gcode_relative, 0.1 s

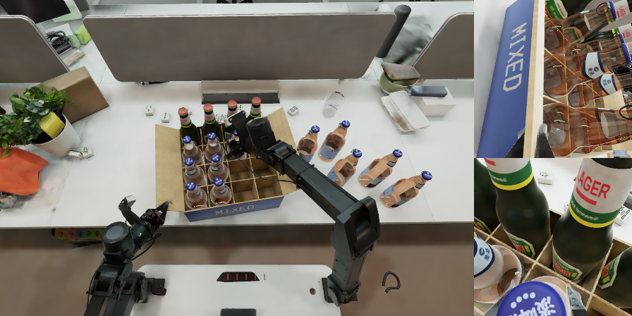R 461 6 187, 62 49 -62, 63 -78 1, 40. L 234 226 154, 84 -40 -37, 9 -56 82, 4. Camera -8 2 896, 48 0 -87, 0 -100 0

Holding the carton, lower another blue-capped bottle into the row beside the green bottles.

T1 G91 G1 X0.1 Y0.1 Z0.5 A0.0 B0.0 C0.0 S0.0
T2 G91 G1 X0.0 Y0.0 Z0.0 A0.0 B0.0 C0.0 S0.0
